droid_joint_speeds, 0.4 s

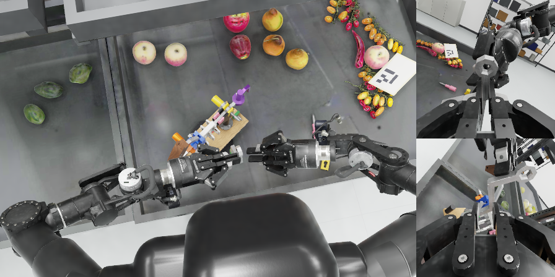R joints 37 -54 13 95 -1 40 -5, 273 -103 330, 13 93 -35, 68 17 71, 22. L joints -38 31 -13 -102 -72 -6 16, 260 -52 367, 18 -97 -15, -89 -23 41, 10. Camera 95 30 1314, 23 -2 -97, -9 -100 0

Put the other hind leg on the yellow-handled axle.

[0.00, 0.04, 0.01, -0.02, -0.07, -0.01, 0.03, 0.75, 0.00, -0.01, 0.01, 0.00, -0.01, 0.00, 0.00, 1.00]
